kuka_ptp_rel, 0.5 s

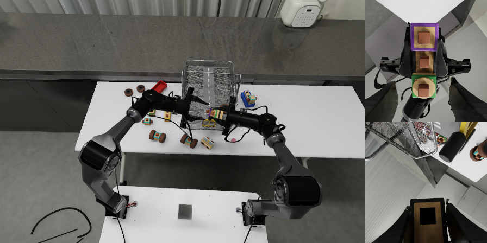R joints 4 83 -56 80 54 38, 342 -104 254, 45 82 -35, -78 16 -61, 31. L joints -25 99 -84 -75 60 -48, 311 -60 305, 5 -94 -33, 77 -18 61, 51. Camera -130 -2 938, 52 3 -85, 5 -100 -1

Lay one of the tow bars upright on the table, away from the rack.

R: GRIP(17.9)
L: PTP_REL {A1 -3.42, A2 1.42, A3 -0.86, A4 -0.26, A5 -4.04, A6 -0.41}
L: GRIP(52.0)
